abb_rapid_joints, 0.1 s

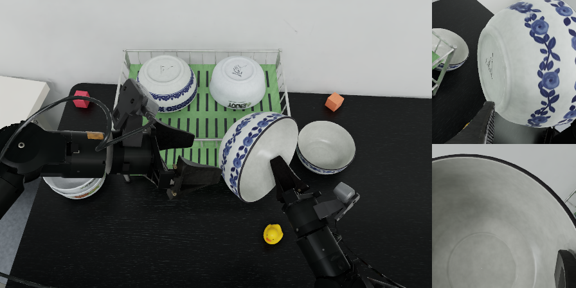R joints 44 70 -15 21 -61 45, 286 -132 300, 91 40 13, 29 -37 -88, 6. L joints -26 71 -70 -60 56 36, 240 7 412, 22 -89 -41, -80 -40 45, 100. Camera -12 -17 859, 52 0 -85, 1 -100 1
T_ROB_R: MoveAbsJ [44.2,69.7,-14.9,20.6,-61.4,45.0], vmax, fine, tool0;
T_ROB_R: g_MoveTo 6.5;
T_ROB_L: MoveAbsJ [-26.3,70.9,-69.6,-60.3,55.8,35.6], vmax, fine, tool0;
T_ROB_L: g_MoveTo 99.6;

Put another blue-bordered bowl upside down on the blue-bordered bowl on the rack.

T_ROB_R: g_MoveTo 0.0;
T_ROB_L: MoveAbsJ [-27.5,72.5,-70.0,-60.8,55.2,36.4], vmax, fine, tool0;
T_ROB_L: g_MoveTo 100.0;
